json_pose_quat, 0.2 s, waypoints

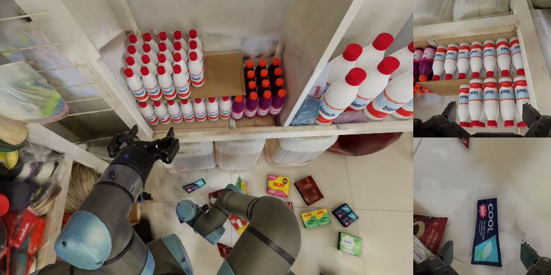R 216 253 56, 0 -1 -100, -55 84 0, 87. L 375 307 731, 84 0 -54, -1 100 -1, 88. Camera 166 111 1253, 36 11 -93, 13 -99 -7
{"right": {"position": [0.216, 0.253, 0.056], "rotation": [0.001, 0.287, -0.958, 0.002], "gripper": 0.087}, "left": {"position": [0.375, 0.307, 0.731], "rotation": [0.480, -0.004, 0.877, -0.001], "gripper": 0.088}}

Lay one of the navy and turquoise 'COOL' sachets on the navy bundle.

{"right": {"position": [0.216, 0.253, 0.052], "gripper": 0.063}}
